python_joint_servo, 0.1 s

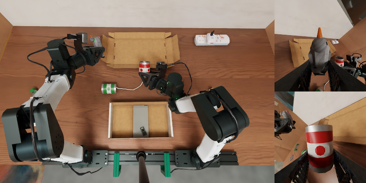R joints 22 114 36 62 -27 32, 397 -14 100, 64 73 -24, 48 -63 -61, 52. L joints 7 99 58 14 49 -12, 466 189 203, 69 -65 -32, -45 -73 51, 37. Camera 65 30 790, 32 -1 -95, 0 -100 1
right.servo_j([0.384, 1.984, 0.632, 1.078, -0.466, 0.565])
right.gripper.move(0.052)
left.servo_j([0.127, 1.725, 1.014, 0.236, 0.852, -0.213])
left.gripper.move(0.037)

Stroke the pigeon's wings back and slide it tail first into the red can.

right.servo_j([0.341, 2.078, 0.737, 1.170, -0.717, 0.441])
right.gripper.move(0.040)
left.servo_j([0.064, 1.703, 0.946, 0.482, 0.937, -0.348])
left.gripper.move(0.020)
